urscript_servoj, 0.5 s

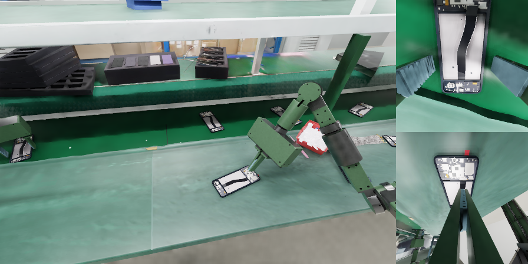R joints 156 -72 -123 -78 80 119 114, 534 -179 61, -20 40 -89, -89 -45 0, 0. L joints -131 -42 115 -74 -47 94 -33, 657 725 4, 16 9 -98, 50 -87 0, 86. Torso joints 582. Base. Camera 138 3 565, 75 0 -66, 1 -100 1
servoj([2.7202, -1.2552, -2.1503, -1.3598, 1.3946, 2.0794, 1.9885]) # right
rq_move(255) # right
servoj([-2.2919, -0.7364, 2.0006, -1.2962, -0.8252, 1.6363, -0.5812]) # left
rq_move(0) # left
set_torso([0.582])
set_base([0.000, 0.000, 0.0000])

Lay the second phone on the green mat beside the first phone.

servoj([-2.2828, -0.7364, 2.0006, -1.2958, -0.8232, 1.6282, -0.5811]) # left
set_base([0.000, 0.000, -0.0006])
